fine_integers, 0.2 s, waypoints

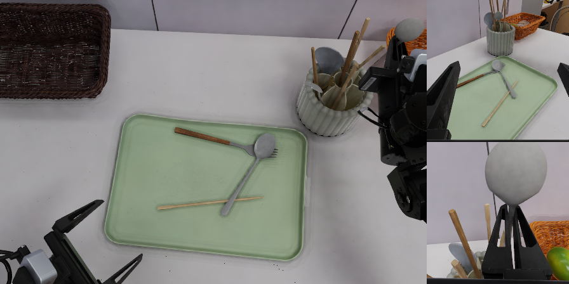R 487 -246 259, 100 -6 -4, -6 -99 -9, 5. L 169 171 235, 66 -75 5, -75 -66 2, 96. Camera 71 27 925, 33 2 -94, 5 -100 0
48677,-24623,25906,-22519,1640,-21588,462,16939,17065,23499,16655,-7417,17388,9598

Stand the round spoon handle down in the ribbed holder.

48677,-24623,20906,-22720,1583,-21418,0,16943,17040,23473,16574,-7432,17340,9644
